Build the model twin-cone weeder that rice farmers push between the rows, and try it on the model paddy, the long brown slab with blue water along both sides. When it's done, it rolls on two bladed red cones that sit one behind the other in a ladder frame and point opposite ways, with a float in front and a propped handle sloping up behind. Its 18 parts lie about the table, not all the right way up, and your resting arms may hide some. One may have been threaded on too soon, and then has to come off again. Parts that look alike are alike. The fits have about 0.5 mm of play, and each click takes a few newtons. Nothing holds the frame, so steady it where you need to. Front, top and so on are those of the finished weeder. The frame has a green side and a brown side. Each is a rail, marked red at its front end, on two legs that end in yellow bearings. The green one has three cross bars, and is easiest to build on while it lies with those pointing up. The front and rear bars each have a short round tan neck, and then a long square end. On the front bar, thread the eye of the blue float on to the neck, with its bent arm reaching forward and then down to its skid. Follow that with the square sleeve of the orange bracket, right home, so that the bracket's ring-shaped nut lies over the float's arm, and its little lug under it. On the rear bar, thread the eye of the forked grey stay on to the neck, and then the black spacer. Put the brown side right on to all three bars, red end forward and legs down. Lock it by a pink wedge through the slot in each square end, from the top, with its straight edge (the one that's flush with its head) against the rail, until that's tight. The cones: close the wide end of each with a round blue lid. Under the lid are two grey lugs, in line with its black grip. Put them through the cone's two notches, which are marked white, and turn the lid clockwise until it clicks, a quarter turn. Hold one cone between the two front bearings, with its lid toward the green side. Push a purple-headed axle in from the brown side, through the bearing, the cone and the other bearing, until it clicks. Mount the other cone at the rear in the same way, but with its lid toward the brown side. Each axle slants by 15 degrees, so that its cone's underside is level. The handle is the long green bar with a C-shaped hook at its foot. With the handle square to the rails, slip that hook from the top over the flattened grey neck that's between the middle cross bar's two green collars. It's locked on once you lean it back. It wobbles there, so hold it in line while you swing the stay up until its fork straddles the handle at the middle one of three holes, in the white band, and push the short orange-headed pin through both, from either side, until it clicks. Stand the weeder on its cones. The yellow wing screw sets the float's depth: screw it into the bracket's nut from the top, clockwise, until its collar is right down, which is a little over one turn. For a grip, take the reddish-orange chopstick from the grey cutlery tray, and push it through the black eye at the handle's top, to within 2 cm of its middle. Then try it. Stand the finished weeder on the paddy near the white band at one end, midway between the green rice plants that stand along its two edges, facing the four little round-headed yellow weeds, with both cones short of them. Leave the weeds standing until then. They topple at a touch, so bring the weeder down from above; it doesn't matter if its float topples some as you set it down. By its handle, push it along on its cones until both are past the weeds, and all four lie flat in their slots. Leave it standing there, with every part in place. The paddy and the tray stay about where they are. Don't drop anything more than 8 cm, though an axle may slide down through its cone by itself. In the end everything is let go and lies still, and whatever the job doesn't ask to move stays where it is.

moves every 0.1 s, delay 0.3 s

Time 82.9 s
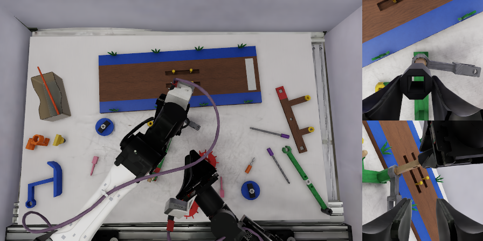C583 R508661246438517577534417545027 L499674281525572565594499465026

hold
hold
hold
hold
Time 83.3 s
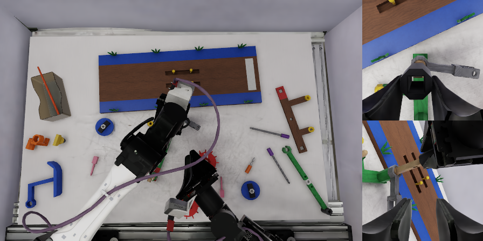C583 R508661246438517577533417546027 L500674281526571566594499465026

hold
L500503501
L501506501
L501509501
L501511502
L501508502
L501508502501500499507
L501509502
